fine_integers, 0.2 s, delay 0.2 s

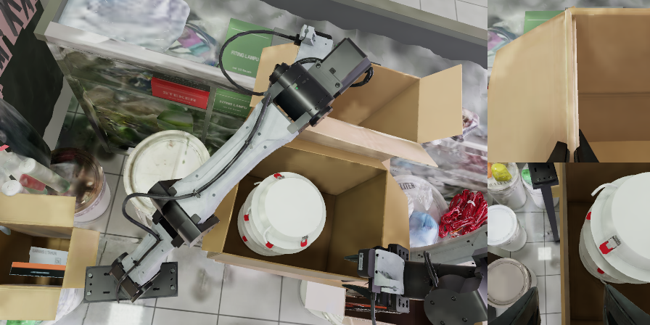R -11 -99 287, 15 62 -77, 98 -22 2, 45. L 354 -16 324, 66 -16 -74, -24 -97 0, 4. Camera -5 206 892, 31 -19 -93, -6 -98 18
-1092,-9928,28695,-20354,-16467,-7590,4456,35369,-1594,32356,28297,-3507,11032,376

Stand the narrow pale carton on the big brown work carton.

-1102,-9897,28704,-20333,-16466,-7587,4398,35821,-1621,31383,28580,-3445,11221,0
